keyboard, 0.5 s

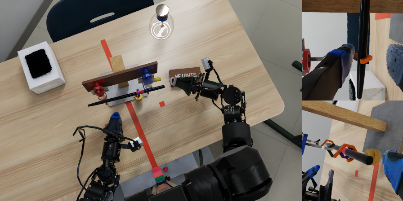R 79 964 303, -93 19 31, 29 91 30, 70. L -111 996 187, 10 17 98, 5 98 -18, 29. Camera 1105, 0 97 23, 100 0 0

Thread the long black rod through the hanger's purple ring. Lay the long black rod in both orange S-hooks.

L> d2 f4 w31 j1
